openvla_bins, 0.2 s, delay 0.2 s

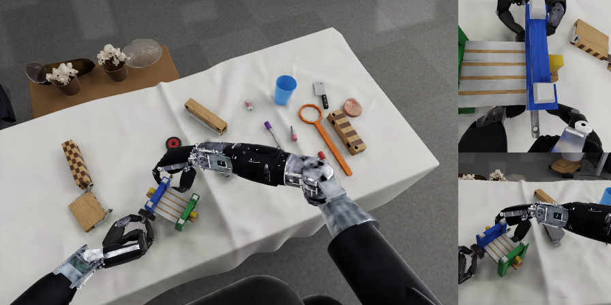R -167 89 770, -52 68 52, -82 -57 -8, 23, tips 28 19 143, 16 65 141, 2 26 75, -14 30 76, -32 34 79. L -211 168 727, 36 -62 69, 86 50 0, 13, tips -15 30 138, -5 67 135, 6 33 70, 22 35 69, 39 39 69. Camera 764, 1 -45 -89

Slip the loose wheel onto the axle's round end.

138 113 132 128 128 128 78 128 128 128 128 128 128 128 128 128 128 128 128 128 128 128 128 128 128 128 128 128 0 128 128 128 128 128 128 128 128 128 128 128 128 128 128 128
